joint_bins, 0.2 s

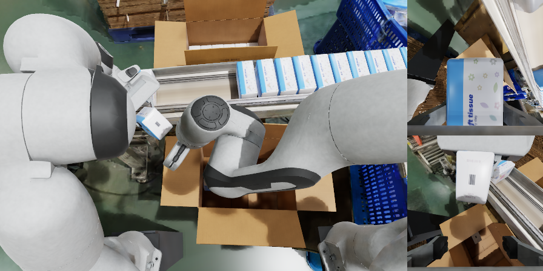R joints 31 12 24 -137 -17 165 58, 305 140 190, 17 25 -95, 83 -55 0, 77. L joints -30 23 37 -128 -43 94 35, 399 265 151, -53 -59 -60, 72 -69 4, 49. Camera 49 80 906, 35 1 -94, -4 -100 -3

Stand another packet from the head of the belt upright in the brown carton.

130 127 127 134 127 124 135 255 126 127 126 123 121 127 122 144
